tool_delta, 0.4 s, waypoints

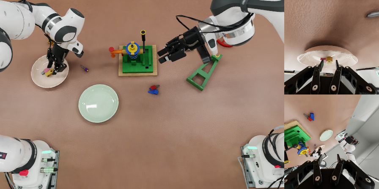R 60 757 420, -86 41 -31, 2 -57 -82, 60. L -492 1009 490, -55 70 -45, 63 0 -78, 49. Camera 1039, -2 94 33, 100 2 0

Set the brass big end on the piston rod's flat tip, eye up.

R500500500500500500499 L505498506500500500501
